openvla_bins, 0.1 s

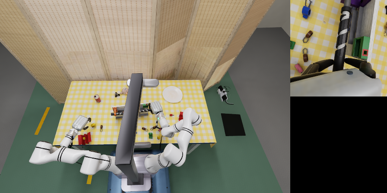R 46 113 1308, -37 36 85, -27 -92 28, 22, tips -7 78 132, -5 123 139, -14 89 85, -32 88 81, -51 93 79. L -450 221 1241, 31 32 90, 35 -91 21, 33, tips 13 68 134, 16 123 141, 20 86 84, 37 87 77, 56 94 73. Camera 1365, 1 -53 -85

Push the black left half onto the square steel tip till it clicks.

126 128 128 128 128 128 0 128 128 128 128 128 128 128 128 128 128 128 128 128 128 128 128 128 128 128 128 128 92 128 128 128 128 128 128 128 128 128 128 128 128 128 128 128
